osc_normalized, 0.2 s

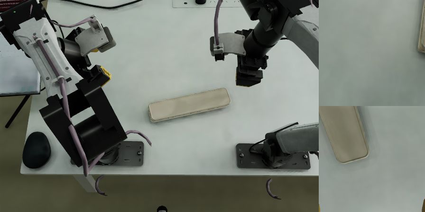R 200 -113 160, 0 17 -99, 100 -3 0, 75. L 191 237 180, 25 -56 -79, -90 -43 1, 79. Camera -186 87 851, 36 0 -93, 2 -100 1

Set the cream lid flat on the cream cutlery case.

[-0.018, 0.029, -0.051, 0.004, 0.031, 0.063, -0.60, 0.000, 0.000, 0.000, 0.000, 0.000, 0.000, -0.70]
